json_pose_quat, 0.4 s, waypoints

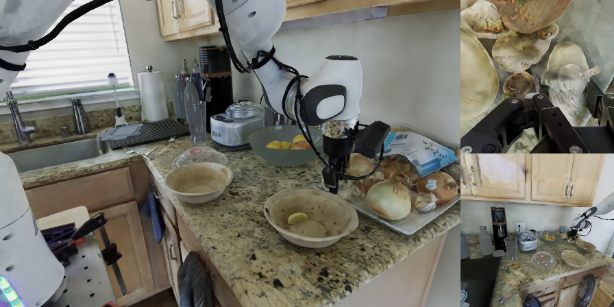R 719 -99 43, 18 5 -98, -95 -26 -19, 39. Camera 122 -482 412, 51 78 -37, 83 -56 -5
{"arm": {"position": [0.719, -0.099, 0.043], "rotation": [0.076, -0.791, 0.604, -0.057], "gripper": 0.039}}

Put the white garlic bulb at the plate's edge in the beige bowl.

{"arm": {"position": [0.687, -0.068, 0.104], "rotation": [0.163, -0.780, 0.592, -0.121], "gripper": 0.000}}
